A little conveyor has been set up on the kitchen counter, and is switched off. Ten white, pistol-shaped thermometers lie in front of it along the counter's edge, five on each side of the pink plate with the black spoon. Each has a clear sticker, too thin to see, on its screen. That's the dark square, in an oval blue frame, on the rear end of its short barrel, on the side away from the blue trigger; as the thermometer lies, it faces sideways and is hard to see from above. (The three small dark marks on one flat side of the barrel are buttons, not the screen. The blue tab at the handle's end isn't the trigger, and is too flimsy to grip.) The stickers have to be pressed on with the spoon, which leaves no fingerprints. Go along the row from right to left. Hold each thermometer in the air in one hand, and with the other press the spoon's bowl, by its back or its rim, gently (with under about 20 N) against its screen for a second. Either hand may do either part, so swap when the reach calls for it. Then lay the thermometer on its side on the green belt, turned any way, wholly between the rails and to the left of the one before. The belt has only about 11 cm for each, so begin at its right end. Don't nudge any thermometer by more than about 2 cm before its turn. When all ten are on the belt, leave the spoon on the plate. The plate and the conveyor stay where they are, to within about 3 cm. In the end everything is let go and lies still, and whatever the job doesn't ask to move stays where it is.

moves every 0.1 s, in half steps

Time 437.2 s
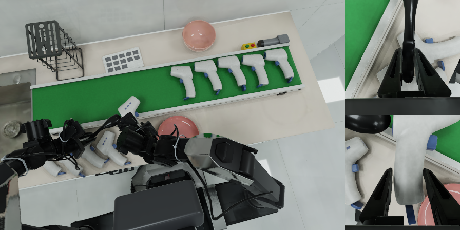C576 R468686284461575554579498561038 L430689276553576538561497421015

L510496508
L512496511
L514496513
L509496508
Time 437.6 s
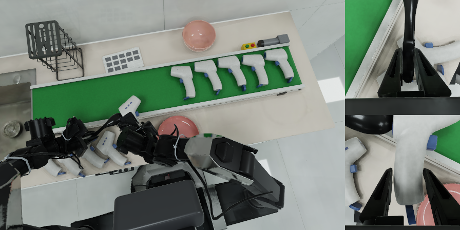C576 R468686284462575555580497560038 L432689277552576538562497421015

L505498505
R497500495 L503498503
R497500495 L501498504
R497500495 L501498504
R497500495 L502498502
R497500495 L502498502
R497500495 L502498502
R498500498 L502498502
R498500498 L502498502
hold
R497500497
R499500496
R499500496
hold
L485498493
L471498482
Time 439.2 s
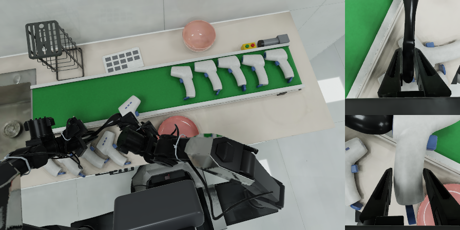C576 R468685284461574554580498561038 L431689277553576538560498420015

L464500476
R507504506 L462502476
R510504512503506497490 L490512443493484503490
R509504514501506496490 L517520412491472504490
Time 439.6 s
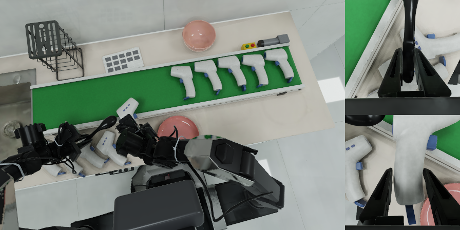C576 R467685282460575553578498562038 L428689272550575543565499424015

R506502510 L554524383489466506490
R502498509 L570528374488462508490
R503498507 L590526388490466506490
R501498504 L598524407490468506490
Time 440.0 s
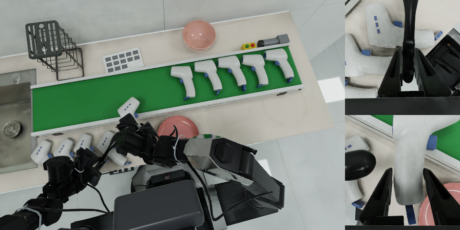C576 R468686283461575553579498561038 L441692254533580551585498448015

L616522435490474508490
L628518456490480508490
R521496545502510502490 L649518493490484510490
R542492589502522502490 L662516525490490510490
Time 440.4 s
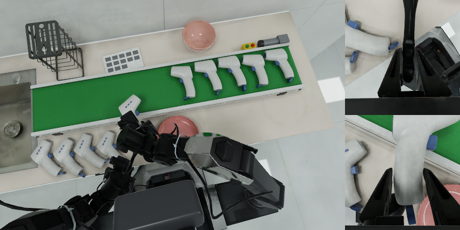C576 R470685288463574556582498557038 L467695249520584551594499465015

R564486630501536504490 L665520560492494510490
R572482642501544504490 L666522583492496510490
R542498626501552506490 L645534597494500509490
R514520607501558504490 L628546601496506509490
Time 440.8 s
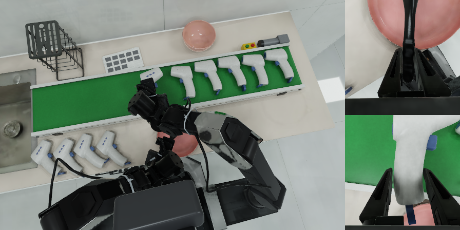C576 R481682314481572566597502526038 L499699264517587547593501464015

R489558571500546502490 L568552566498502508490
R483582550498536498490 L514550528
R493576525498518498490 L485536503499496506490
R498560510 L483528502
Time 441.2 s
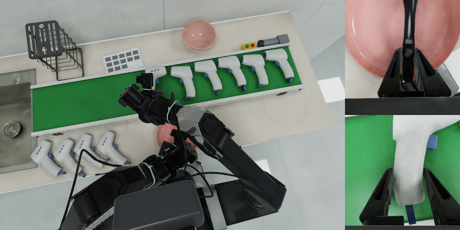C576 R479695323495572569600503505038 L507706270517586547593501464015

R502536500 L481518502499498506523
R502524498 L480514500497498505523
R502516498498498498523 L480512500497498505517
R503510497498498498523 L480510500499498506500
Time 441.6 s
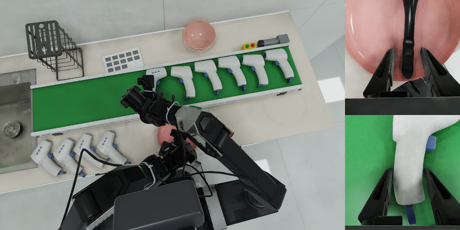C576 R479698323495572569600503505048 L507707270518587547593501464035

R501506496498500500520 L481508502499498506500
R501506496 L482508500498498508500
R501506496 L485504501
R501506496 L494502501
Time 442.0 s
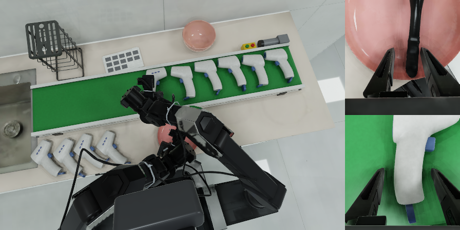C576 R479698323495572569600503505060 L505708270515587546593503464035

R501506496 L496502501
R498504498
hold
hold
hold
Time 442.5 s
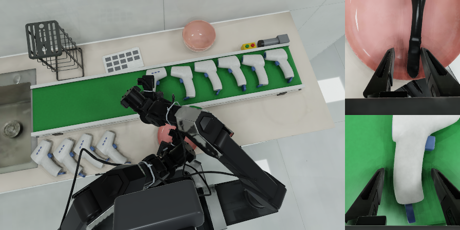C576 R479698323495572569600502505060 L505708270515587546593503464035

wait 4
R500478500
R500456500
R523434489500504500500 L500476500
R542418474500508502500 L500450500
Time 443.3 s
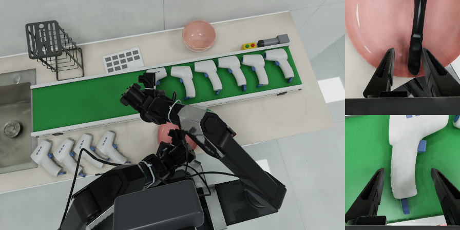C576 R482691322497573568600502503060 L503707269513588545593505464035

R576432461500510500492 L454436476501494496500
R600460456498512500492 L409434448499490494500
R606496435497518497489 L364454430494486499508
R596514416497524497493 L350466435494482499508
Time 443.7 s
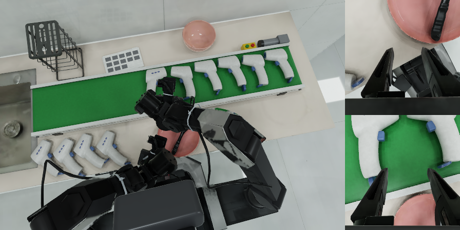C576 R499685312504575567599504490049 L485696261511588545596502471040

R567528379497526495491 L345472448494476499509
R544528354497526495494 L350472457494474499506
R510516340495522493492 L356478475494468499508
R491506341495522493495 L360484486494462499505
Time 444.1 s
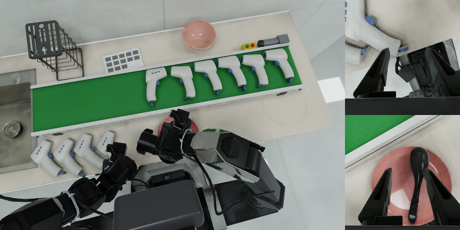C576 R507689284519577561594504466039 L456691254503590543600501490050

R473494369497514493495 L377496500494458499506
R469490397497508493500 L394504508496458499500
R479494446 L422510512496466499500
R488498481 L445512511498474500500
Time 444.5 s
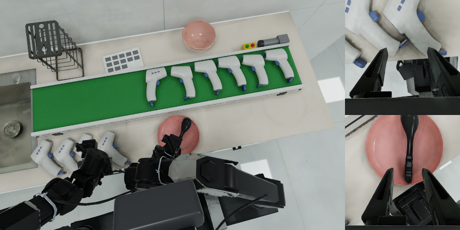C576 R503688267525577559592500461035 L438692256493591540599501515055

L474506507500486498500
L492504500
hold
hold
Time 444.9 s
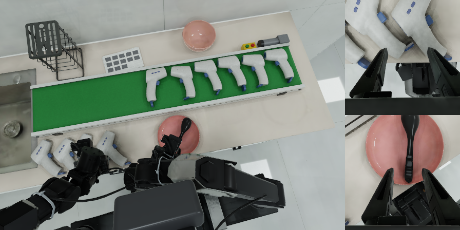C576 R502688267525577559592500461035 L435693256492591540598501519055

hold
R510524512500502500500
R518546522502504500500
R527566526
R524574522500504498500
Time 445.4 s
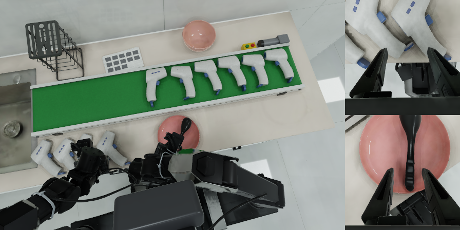C576 R504697270525577559591502459035 L436693256492591540598500519055

R516566512
R511556504
R506538499
R506526501
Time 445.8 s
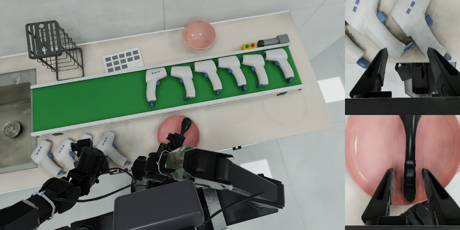C576 R505706271526577558591502458035 L436693256492591540598500519055

R503514503500500498465
R503506503500500498465
R504502501500500498479
R504502501500500498487
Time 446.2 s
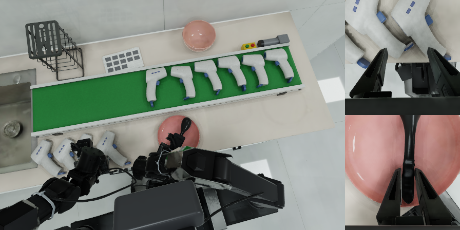C576 R505707271526577558591502458015 L436693256492591540598500519055

R504502501500500498487
R503502503500500498487
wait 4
R500474500 L506500501500486500500
R500448500 L514500503500474500500
R489428494503474505490 L525500505498462502500
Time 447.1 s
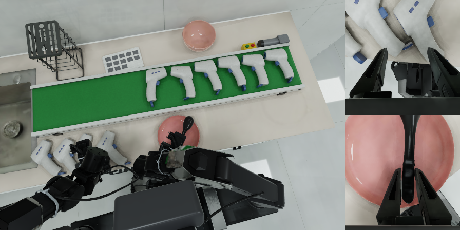C576 R507703272527576559592498461015 L436693256486592538594500535055

R479418485507450508490 L531498509500454502500
R479438475509438508490 L535498510500452502500
R481462475509432508490 L537498508500450500500
R485476476509432508490 L535498510500456500500
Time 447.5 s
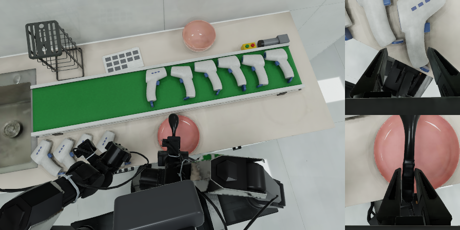C576 R502693268496573568600501505015 L442693257473591530574499567055

R489478475507434508490 L531498509500462502500
R486476472506434510490 L523498507500472502500
R486476472506434510490 L517500506498482502500
R489480475507440508490 L509498504500492500500
